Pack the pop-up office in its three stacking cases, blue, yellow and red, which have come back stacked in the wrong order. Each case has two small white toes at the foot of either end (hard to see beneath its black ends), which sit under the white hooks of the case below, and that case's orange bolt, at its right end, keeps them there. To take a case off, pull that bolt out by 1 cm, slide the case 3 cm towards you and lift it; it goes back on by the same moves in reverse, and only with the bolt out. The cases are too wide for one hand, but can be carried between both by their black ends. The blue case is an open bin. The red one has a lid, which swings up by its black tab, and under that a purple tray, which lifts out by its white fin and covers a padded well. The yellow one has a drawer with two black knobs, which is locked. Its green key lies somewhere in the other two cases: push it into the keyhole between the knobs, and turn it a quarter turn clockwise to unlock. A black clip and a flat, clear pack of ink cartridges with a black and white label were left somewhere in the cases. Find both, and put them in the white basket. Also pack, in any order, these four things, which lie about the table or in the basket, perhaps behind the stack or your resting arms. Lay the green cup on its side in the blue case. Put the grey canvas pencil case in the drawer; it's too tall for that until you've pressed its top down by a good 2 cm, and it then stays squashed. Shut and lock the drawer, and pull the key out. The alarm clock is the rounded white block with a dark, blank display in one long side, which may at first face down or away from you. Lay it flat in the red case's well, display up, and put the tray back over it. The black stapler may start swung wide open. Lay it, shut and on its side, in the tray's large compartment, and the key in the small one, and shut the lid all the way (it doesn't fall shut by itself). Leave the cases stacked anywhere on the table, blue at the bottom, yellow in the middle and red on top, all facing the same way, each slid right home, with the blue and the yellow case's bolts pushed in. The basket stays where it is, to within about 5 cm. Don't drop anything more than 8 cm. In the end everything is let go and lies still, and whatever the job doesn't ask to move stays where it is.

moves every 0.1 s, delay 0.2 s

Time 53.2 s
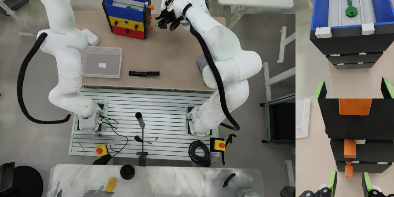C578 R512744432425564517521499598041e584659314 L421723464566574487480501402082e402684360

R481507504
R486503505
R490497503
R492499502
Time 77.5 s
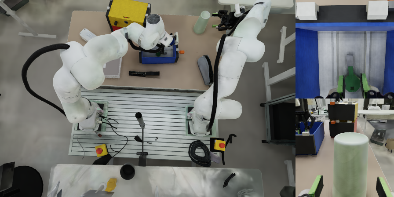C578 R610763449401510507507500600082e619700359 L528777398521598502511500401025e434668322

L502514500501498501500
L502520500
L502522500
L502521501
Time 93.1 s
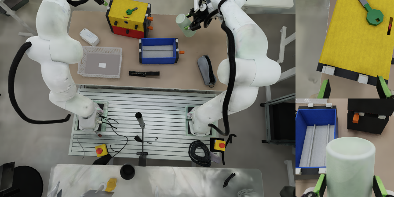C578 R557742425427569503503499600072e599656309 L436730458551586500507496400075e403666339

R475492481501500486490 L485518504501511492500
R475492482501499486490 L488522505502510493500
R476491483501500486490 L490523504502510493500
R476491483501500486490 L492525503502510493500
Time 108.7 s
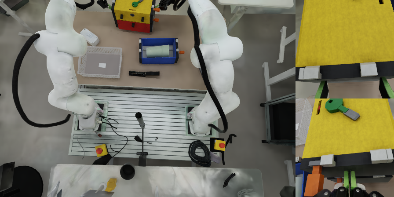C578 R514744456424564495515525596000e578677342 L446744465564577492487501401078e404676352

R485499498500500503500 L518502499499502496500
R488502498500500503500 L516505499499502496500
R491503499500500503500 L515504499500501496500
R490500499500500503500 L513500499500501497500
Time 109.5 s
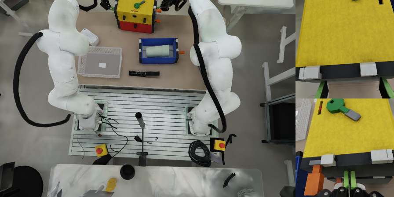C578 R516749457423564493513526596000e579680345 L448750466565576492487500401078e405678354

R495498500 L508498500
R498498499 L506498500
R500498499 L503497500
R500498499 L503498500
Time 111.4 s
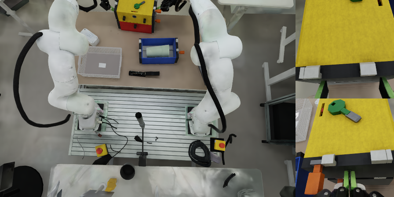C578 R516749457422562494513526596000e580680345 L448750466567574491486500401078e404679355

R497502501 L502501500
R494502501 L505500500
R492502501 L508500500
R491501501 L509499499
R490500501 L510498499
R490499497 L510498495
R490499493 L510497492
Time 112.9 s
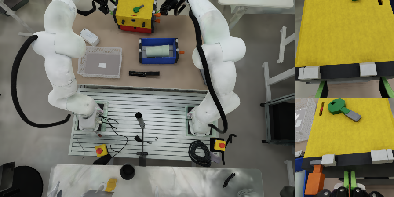C578 R514749449423563494513526596000e580674339 L446750459565575491487500401078e403672348

R484488500 L519488497
R481484500 L522483497
R481474499 L521473497
R482468498 L522467496499500497500
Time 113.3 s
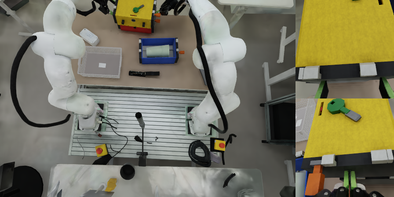C578 R514747450423564494514525596000e580673338 L446748459565576492487501401078e403671346

R482476498 L522477496499500497500
R483489497 L522490496499500497500
R482499497 L522498497499501497500
R482497499 L522495498500501497500
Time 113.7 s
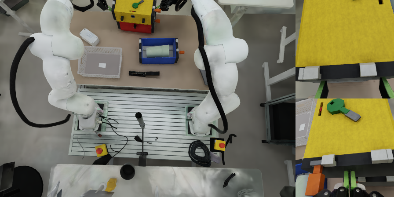C578 R514739449423564494514525596000e581672337 L446741458565576493488501401078e403670345

R482493499 L522493498500501496500
R482494498 L522494497499500496500
R482495498 L522495497499500496500
R482495498 L522494497499500497500
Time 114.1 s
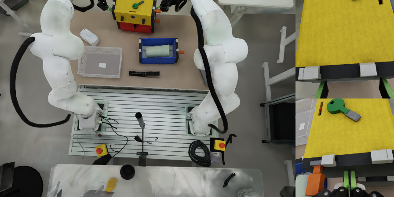C578 R514740449423564494514526596000e581672337 L446741458565576493487501401078e403670345

R482495498 L522494497499501497500
R482495498 L522494497499501497500
R484495496 L524494494499501497500
R485495494 L526494491499501497500
R490495487500499503500 L530495484499500497500
R493494483500499503500 L533495478499499497500
R498495476500498503500 L538495470499498497500
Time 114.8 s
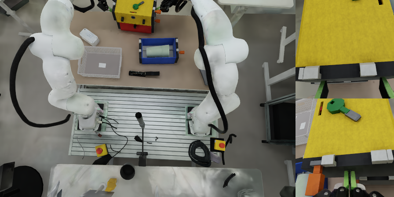C578 R515741448423564493513526596000e582671335 L447741456565576492487501401078e403668343

R501495473 L540495467500498497500
R502496470500498502500 L541495464500498497500
R502496470 L541496465500498497500
R494495480 L533496476499499497500
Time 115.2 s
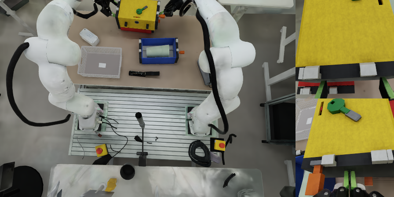C578 R521741439423563492511525596000e585666330 L453741446565576494490501401078e403663335

R495495480500498503500 L533496476499499497500
R497496477499497502500 L536495472499499497500
R496496479499498502500 L535494475500499497500
R496493479 L534494474500498497500
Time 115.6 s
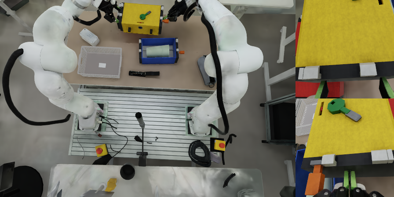C578 R528741429424564490508525596000e589661322 L459742435565576495492500400078e401659325

R497495476499499503500 L535496472499498497500
R496497478 L534495475
R497495478499498503500 L534493475500499497500
R496495476500497502500 L534495473499499497500
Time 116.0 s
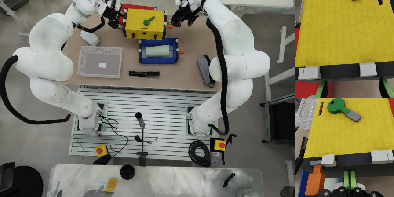C578 R534741421423563489507525596000e593658316 L465742425565576497494501400078e399656316

R496496479 L533495475499498497500
R497493478 L534494474500498497500
R497495476499498502500 L534494472500498497500
R496497478498498502500 L532495476
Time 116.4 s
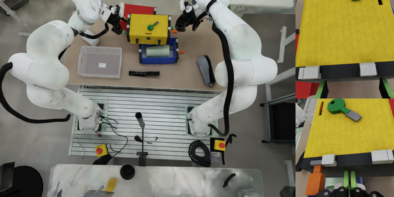C578 R538741414424563488505524597000e597656309 L470742417566575498496501400078e397654308

R497494478499498503500 L533493475500498498500
R497494475499497502500 L533494473
R496496477499498502500 L532494475
R497494477499499503500 L532493474500498497500
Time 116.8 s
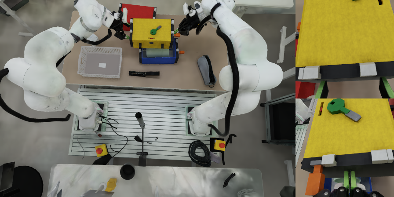C578 R544742405425564486503525597000e600655303 L476743407565576499498500400078e395654302

R496495478498498503500 L531493474500498497500
R496497478498498502500 L531494475500498497500
R494493480499498503500 L529493479500498497500
R492494483499498502500 L526493482
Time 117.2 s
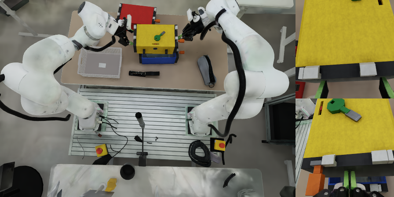C578 R549742398425564485501525597000e604654297 L480743399566576500500501400078e393654296

R494496481498498503500 L527492481
R492494484498498503500 L526491484
R489494488499499503500 L522493488
R487498491 L520496491
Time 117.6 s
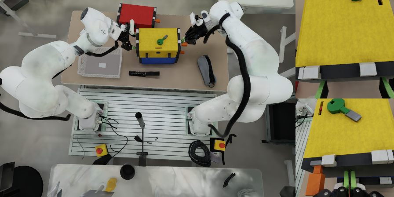C578 R553742392425564483500525597000e606654292 L485743392566575501501501400078e392654292

R486500492 L519497492500499498500
R486502493498499502500 L519498493
R486501493498498502500 L519498493
R486501493498498503500 L519498494
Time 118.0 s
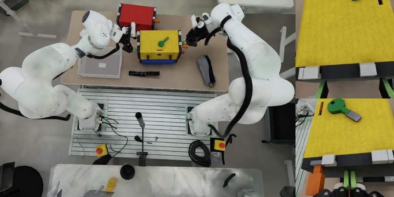C578 R554744390425564484500524597000e607654290 L485745390565576502502501400078e391654291

R485499493498499503500 L518496495
R485497494498500503500 L518494497
R484494496499499503500 L517492498
R483494496499499503500 L517492498
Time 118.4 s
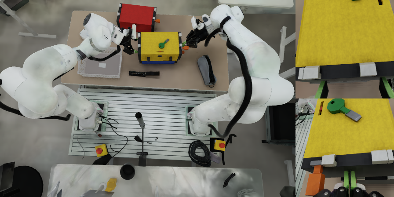C578 R555746389425564483499525597000e607654291 L486747388565576502502501400078e391654291

R483494496498499503500 L517492498
R483494496498500503500 L516492498
R483494496498500503500 L516492498
R483494496498499503500 L517492498
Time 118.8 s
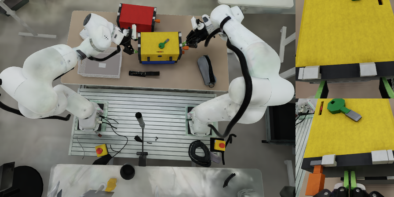C578 R555746389425564483499525597000e607654290 L486747388565576502502501400078e391654291

R484494496498499503500 L517492498
R484494496498499503500 L517492498
R484494495498499503500 L517492497
R483493494498499503500 L517492496
R484493493498499502500 L517491495
R484492493 L517491494
R484494493499499503500 L517492494
R484495494499499503500 L517493495
R486499495498500503500 L515496496
R487501496498500503500 L513498497
R489504497498499503500 L511501498
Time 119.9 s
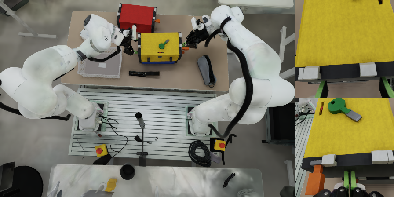C578 R555746388425564483499525597000e607654290 L486747387566576502502501400078e391654290

R491505498 L510503499
R492503499 L509501499
R492501498 L509500499
R492500498 L509498499
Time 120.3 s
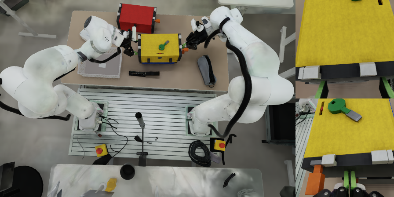C578 R555749388425563482498525597000e607654292 L486750387566575502502500400078e391654291

R492500499 L508499499
R491498504 L508497504
R491497509 L508496509
R491497512 L508495513
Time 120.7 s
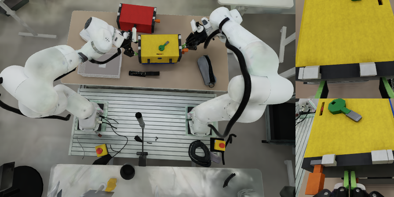C578 R555750388424563482498525597000e606654293 L486752387566575502502501400078e392654292

R491497511 L508495512
R491496510 L508494511
R491496511 L508494512
R490496511 L508496512
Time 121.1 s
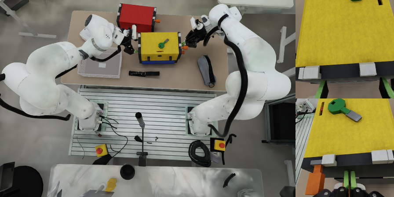C578 R555750393425563482498525597000e604654298 L486751392566575502502501400078e394654296

R490496511 L508495512
R490495507 L508495508
R491496504 L508494505
R490495501 L509495502
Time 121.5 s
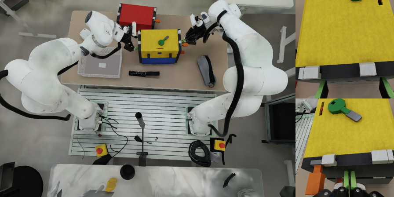C578 R555750398425563482498525597000e603655301 L486752396566575502502501400078e395654299

R489495499 L511494500
R487494498 L512493500
R486493498 L514492499
R483488497 L517487499
R481483497 L519482499
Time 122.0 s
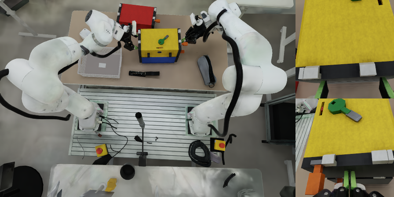C578 R554750399425563482498525597000e602655302 L486752397566575502502501400078e396654299

R479477497 L518475499
R477474496499500503500 L517471498
R470479497498500503500 L509476500499501497500
R464485499498500503500 L503482503499501497500
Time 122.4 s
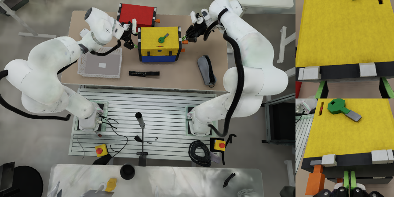C578 R554746399425564483499524597000e603655301 L486748398565576502502501400078e395654299

R455491501498501503500 L494489508499503497500
R452494503498503503500 L491489512500504497500
R451494502498504503500 L490490513500505497500
R452494502499504503500 L492492513500505498500
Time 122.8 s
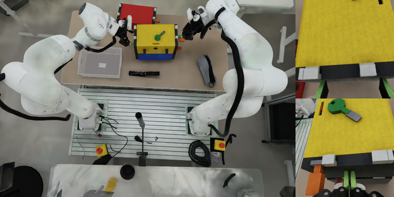C578 R547743401425564484501525597000e602654300 L478745401566575501500501400078e394654298

R456496502499503503500 L496495509499504498500
R459498501499502503500 L499496507499503497500
R469496500499501503500 L510495502499502497500
R479498499499500503500 L513498500500501497500
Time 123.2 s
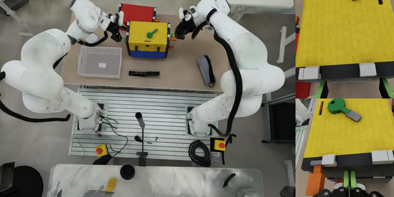C578 R535745404424564489506525597000e600655301 L466746408565576497494501400078e394654302

R485499498498500503500 L515501498499500497500
R485499498498500503500 L514501497499500497500
R487499499499500503500 L513499498
R490499499 L512497499
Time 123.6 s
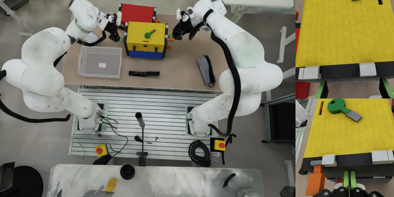C578 R533747404424564489507526596000e599655303 L465749408565576496494500400078e394654303

R490500499 L512500498
R491501499 L511501499
R491500500 L510500499
R492500500 L510500499
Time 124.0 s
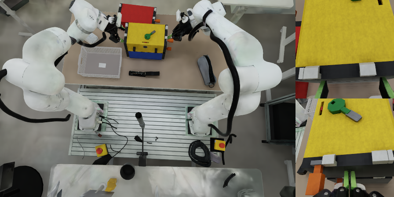C578 R533749404423563489507525596000e598655304 L465750408566575496494500400078e394654304

R493499500 L509498499
R495497500 L508496500
R497496500 L505495500
R499496500 L503496500
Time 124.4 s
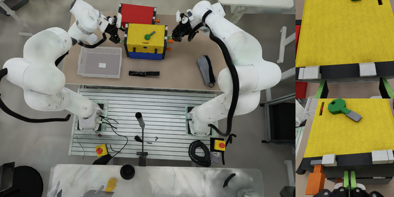C578 R533750404423563489507525596000e598655304 L465752408566575496494500400078e395654305

R499496500 L503496499
R499497500 L503497499
R499498500 L503497499
R499498500 L503497499
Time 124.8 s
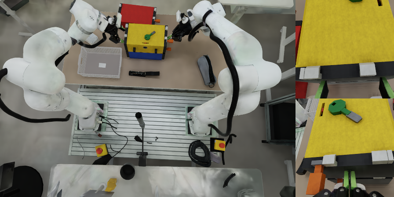C578 R533750403423563489506526596000e598655304 L465751408567575496494500400078e395654305

R499498500 L503497499
R499498500 L503497499
R499498500 L503497499
R499498500 L503497499
R501498500 L500497500
R503498500 L497497500
R511496500 L486493501
R519495501 L474490502
R529499497502500501500 L473481505499496502500
R531503494505500502500 L482474507497491504500
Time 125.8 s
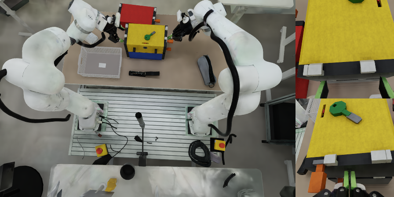C578 R535749404422562489506526596000e599655303 L462750409567574496494500400078e394654304

R523517487508500503500 L497475508495489506500
R514528485510501503500 L501480507495488506500
R506533485510501503500 L503485507496489506500
R506531486510501504500 L504484508496488506500
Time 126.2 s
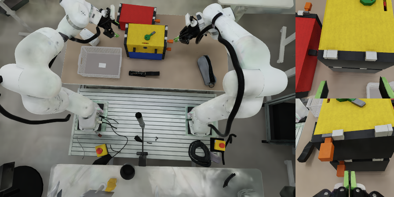C578 R544752400420560494505517598000e602654299 L457740412564577500506495400078e392654300

R507528487510501505500 L504484510495487506500
R507526488508501504500 L504487510496489506500
R496515493505501502500 L506490513495488506495
R485503500 L509491517494485507495
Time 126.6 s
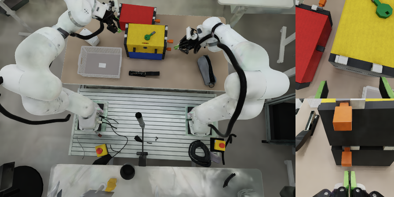C578 R546765394418557503506503600000e603654297 L460733415557582506524490403078e393654299

R484501502 L513493523494483508489
R492502502 L515496524493483509493
R496501503 L514500525493483509486
R494500502 L515499526493484508492
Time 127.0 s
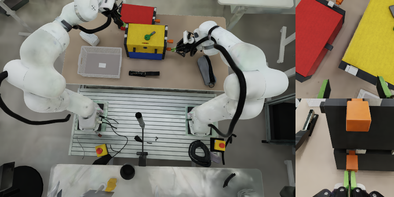C578 R541767393417556505506500600000e603654297 L466730423545589510548485414065e397654305

R492500501 L515500525494484508487
R493501501 L514501525494483508493
R496501502 L513504522494483509489
R498501502 L511507520493483508495
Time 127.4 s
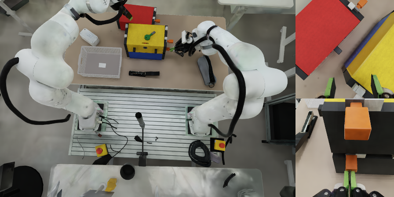C578 R539767393417556505506500600000e602654298 L473731432532594511569484429050e404657316

L507512516493483508493
L506515514494483508500
R503499501 L504519509494483509495
R507498501 L502521506494484509500
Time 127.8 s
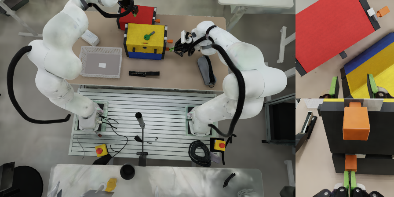C578 R538767393417556505506500600000e602654298 L478736438519598508586487450042e410661326

R515496500 L499523504494485508500
R519495499 L498521503495487506500
R518494498 L497517502497490505500
R510497497 L497508502499494503500
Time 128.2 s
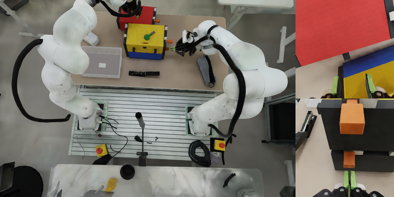C578 R542766394417555506507500600000e603654297 L479745439508600502595493471040e414665333

R504499498 L498506501499495503500
R502501498 L498507501498495503500
R502500499 L498510502498495503500
R502500499 L498508503499495502500
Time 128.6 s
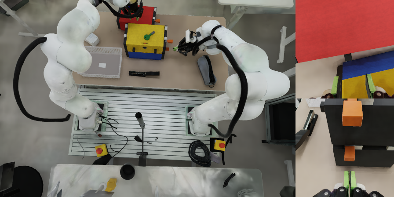C578 R544765393417555506507500600000e604654296 L478749439504600500597496478040e416667335

R502500499 L497505502499495502500
R502500499 L498505501499496503500
L499507502499496503500
L498505502499497502500
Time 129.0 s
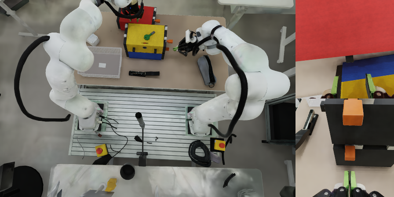C578 R545765393417556505507500600000e604654296 L478752439501600497599498485040e418668338

L497501502
L497499502
hold
hold
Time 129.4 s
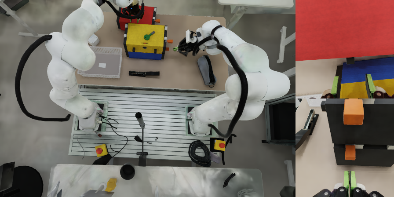C578 R545765393417556505506500600000e604654296 L478754439500600496599500487040e418670339

hold
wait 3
R499494505 L500504500
R498488510 L500508500
R496478518500500499514 L500516500
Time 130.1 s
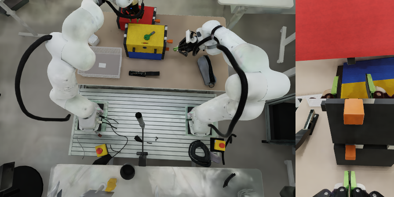C578 R545765393417556505507500600000e604654296 L478754439500600496599500487040e419670339

R495474521500500499508 L500519500
R494473522500501499505 L500519499
R494474521500501499504 L500510500
R495475522500500499506 L500502500
